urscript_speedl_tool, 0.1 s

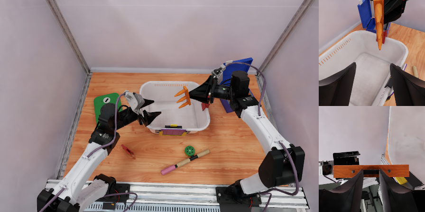R 136 666 453, -90 21 38, 25 97 4, 25. L -28 656 382, 86 0 51, 51 2 -86, 57. Camera 970, -1 86 51, 100 1 0

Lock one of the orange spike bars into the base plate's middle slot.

speedl(in_tool([-0.049, 0.012, 0.068, 0.19, -0.03, 0.20]), a=5) # right
rq_move(255) # right
speedl(in_tool([0.000, 0.000, 0.000, 0.00, 0.00, 0.00]), a=5) # left
rq_move(87) # left
